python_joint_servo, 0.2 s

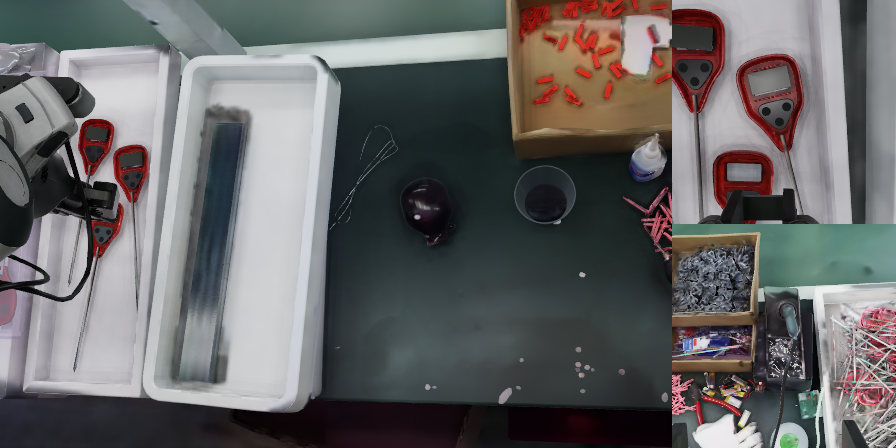R joints -2 -64 -10 -162 -6 128 -5, 353 -369 404, 49 0 -87, -3 -100 -2, 89. L joints 3 10 25 -131 -6 138 38, 457 551 144, -2 -2 -100, -10 -99 2, 27. Camera 261 51 985, 20 25 -95, 4 -97 -25
right.servo_j([-0.034, -1.111, -0.179, -2.832, -0.105, 2.233, -0.093])
right.gripper.move(0.089)
left.servo_j([0.055, 0.175, 0.438, -2.290, -0.112, 2.416, 0.666])
left.gripper.move(0.027)

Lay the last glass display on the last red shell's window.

left.servo_j([0.076, 0.233, 0.431, -2.271, -0.151, 2.473, 0.754])
left.gripper.move(0.004)
